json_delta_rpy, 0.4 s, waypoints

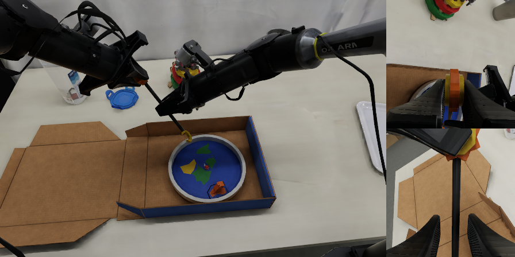R 312 70 182, 2 87 -50, 87 -26 -42, 27. L 348 119 234, 39 -54 -74, 5 -79 61, 16. Camera -49 37 548, 63 -4 -78, -9 -100 -2

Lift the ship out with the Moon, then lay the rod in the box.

{"right": {"position": {"x": 0.0, "y": -10.0, "z": 4.0}, "rotation": {"roll": 0.0, "pitch": 0.5, "yaw": 0.0}, "grip": 0.29}, "left": {"position": {"x": 0.8, "y": 2.1, "z": -0.3}, "rotation": {"roll": 0.2, "pitch": -0.1, "yaw": 0.3}, "grip": 0.00}}
